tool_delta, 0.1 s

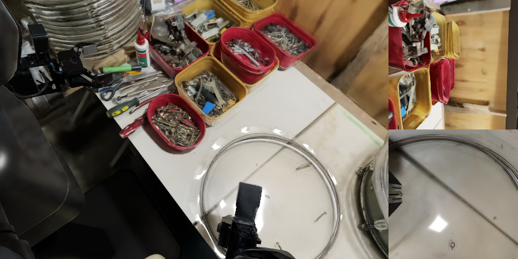R 106 708 60, 8 93 36, 97 0 -23, 12. L -232 539 464, 84 24 49, 50 -1 -86, 107. Camera 761, 0 90 43, 100 0 0

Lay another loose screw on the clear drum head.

R504501495500501500499 L500500500500500500499
